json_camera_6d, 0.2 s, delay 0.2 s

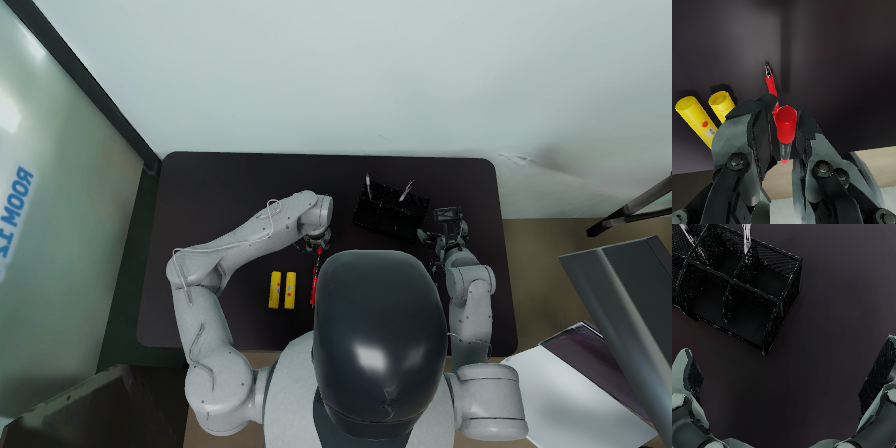R 302 11 1188, -10 -54 84, 99 -11 5, 121. L -47 69 1241, 5 43 90, 98 13 -12, 14. Camera 1310, -1 -36 -93
{"right": {"position": [0.302, 0.011, 1.188], "rotation": [-0.068, -0.837, -0.544, 0.993, -0.111, 0.047], "gripper": 0.121}, "left": {"position": [-0.047, 0.069, 1.241], "rotation": [0.168, -0.895, 0.413, 0.984, 0.129, -0.121], "gripper": 0.014}}

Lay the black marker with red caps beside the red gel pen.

{"right": {"position": [0.302, 0.011, 1.188], "rotation": [-0.068, -0.837, -0.544, 0.993, -0.111, 0.047], "gripper": 0.121}, "left": {"position": [-0.097, 0.135, 1.295], "rotation": [0.044, -0.794, 0.606, 0.999, 0.037, -0.024], "gripper": 0.000}}
